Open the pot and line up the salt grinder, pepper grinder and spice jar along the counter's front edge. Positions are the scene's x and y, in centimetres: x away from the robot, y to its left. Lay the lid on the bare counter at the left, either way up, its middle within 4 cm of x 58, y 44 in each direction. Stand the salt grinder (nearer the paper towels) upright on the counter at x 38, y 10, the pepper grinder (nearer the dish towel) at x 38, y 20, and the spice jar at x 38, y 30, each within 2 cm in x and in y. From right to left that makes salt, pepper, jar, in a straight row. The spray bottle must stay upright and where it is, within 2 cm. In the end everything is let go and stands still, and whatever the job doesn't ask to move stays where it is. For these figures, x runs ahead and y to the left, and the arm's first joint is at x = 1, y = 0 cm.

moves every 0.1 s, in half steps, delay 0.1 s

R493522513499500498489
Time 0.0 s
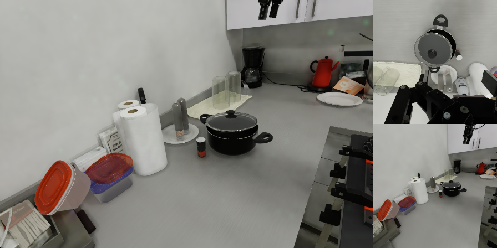C528 R562507416488598514436503423088e652440319

R486546528499500498489
R480568543498500497491
R476582554495500496500
R475586559495500496500
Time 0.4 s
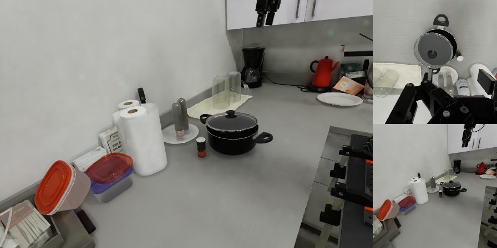C528 R561512419489599513436503423076e649439321

R473586561495498496500
R471580560495498496500
R469576562495498496500
R467574563493498498500
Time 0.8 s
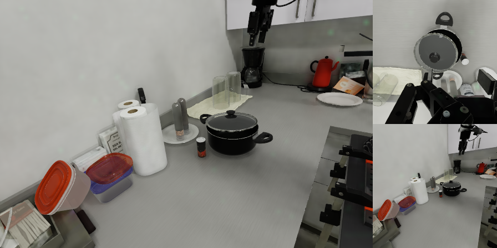C528 R558526426492599511435503424076e641439329

R466576564493498498500
R466576564493496498500
R466578564493496498500
R466578564493498498500
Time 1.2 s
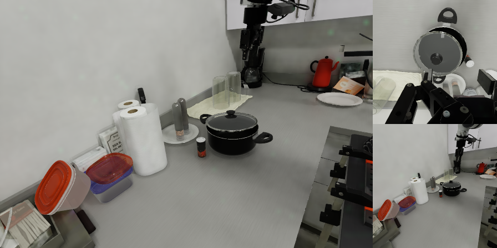C528 R555538433495600507436502424076e632441338

R466580564495498496500
R466580564495498496500
R466582561495498496500
R466582561493498498500
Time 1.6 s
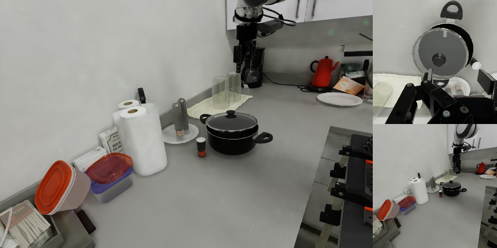C528 R552551439497600504436502424076e623445348

R468584560493498498500
R468586560493498498500
R469586559
R471588555
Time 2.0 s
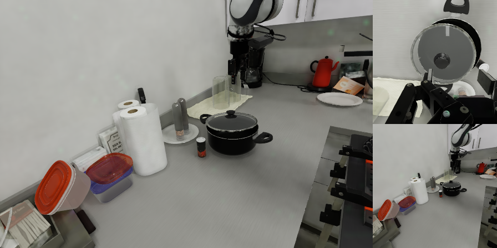C528 R549564446500600501435501424076e615451356

R474584548
R476574541498496501500
R478560534
R481540527
